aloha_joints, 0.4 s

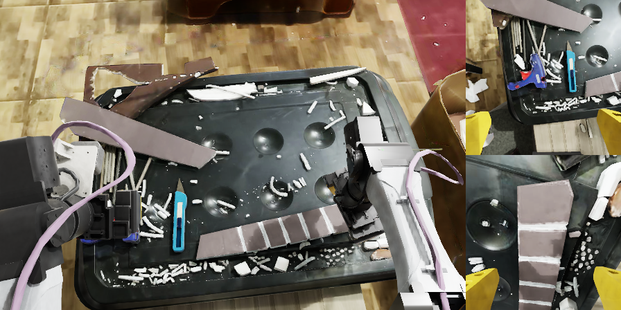R joints 1 103 85 -70 2 71, 338 -191 78, 3 -3 -100, -93 -36 -1, 83. L joints 14 78 98 -84 7 11, 274 241 265, 45 -1 -89, 1 -100 2, 94. Camera 71 17 866, 44 2 -90, 2 -100 -2
[0.238, 1.359, 1.708, -1.466, 0.123, 0.194, 1.00, 0.025, 1.800, 1.477, -1.222, 0.034, 1.233, 0.88]

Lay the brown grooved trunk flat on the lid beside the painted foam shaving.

[0.238, 1.359, 1.708, -1.466, 0.123, 0.194, 1.00, 0.037, 1.852, 1.515, -1.230, 0.008, 1.337, 0.87]
